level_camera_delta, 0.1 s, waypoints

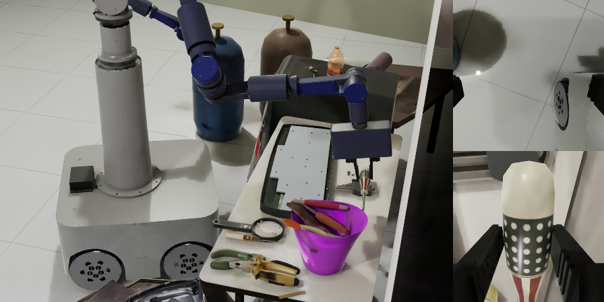R 366 1013 1495, 18 98 -4, 97 -18 -19, 29. L -71 1304 2609, 31 95 2, 10 -1 -99, 82. Base. Head -56 50. Camera 1105, 0 53 85, 100 0 0

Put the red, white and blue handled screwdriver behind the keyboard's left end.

R510500530501500500471 L500500500500500500500 B500500500 E501500
